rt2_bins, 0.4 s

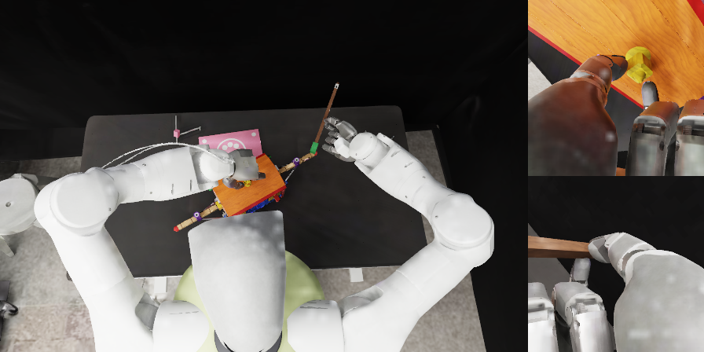R 587 -243 215, 73 68 -9, 9 3 100, 7, tips -36 -85 194, -35 -98 193, -20 -74 103, 1 -77 96, 20 -84 87. L 404 5 192, 10 1 -100, 48 -88 3, 25, tips -45 75 198, -42 108 198, -20 74 102, 0 76 96, 18 82 86. Camera 58 -20 1217, 33 -2 -94, -3 -100 1

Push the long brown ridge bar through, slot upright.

0 128 128 128 128 128 128 255 128 128 128 128 128 128 128 128 128 128 128 128 128 128 128 128 128 146 122 134 133 181 128 128 128 128 128 128 128 128 128 128 128 128 128 128 128
